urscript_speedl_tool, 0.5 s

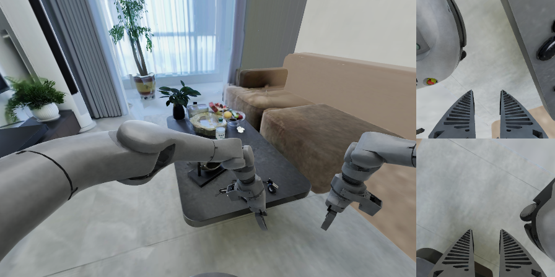R 487 664 392, 2 100 -2, -71 0 -71, 58. L 230 662 393, 39 91 -11, 27 0 96, 57. Base. Camera 753, 0 55 84, 100 0 0

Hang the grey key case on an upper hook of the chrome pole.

speedl(in_tool([0.000, 0.000, 0.000, 0.00, 0.00, 0.00]), a=5) # right
rq_move(130) # right
speedl(in_tool([0.000, 0.000, 0.000, 0.00, 0.00, 0.00]), a=5) # left
rq_move(132) # left
set_base([0.041, -0.026, 0.044])
